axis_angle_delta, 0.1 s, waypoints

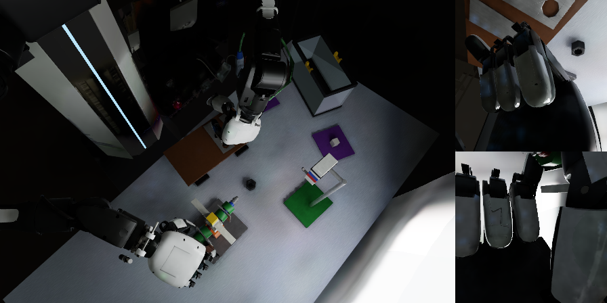R 459 -63 175, -6 79 -61, -100 -8 0, 27, tips 39 94 67, 40 42 72, 23 74 8, 39 72 -5, 53 72 -17. L 225 173 157, -83 -43 -36, 51 -32 -80, 43, tips 29 -106 73, 31 -38 76, 19 -74 9, 32 -73 -5, 47 -73 -20. Camera 541 -50 857, -27 23 -93, 65 76 0

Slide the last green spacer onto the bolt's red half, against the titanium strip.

right position: -0.1 0.4 0.0; rotation: 0.44 0.89 -0.12 0.7; gripper: 0.1; index: 0.0 0.0 0.0
left position: 0.0 0.0 0.0; rotation: -0.05 -0.27 -0.96 0.4; gripper: 4.8; thumb: 0.0 0.1 0.0; index: 0.0 -0.1 0.0
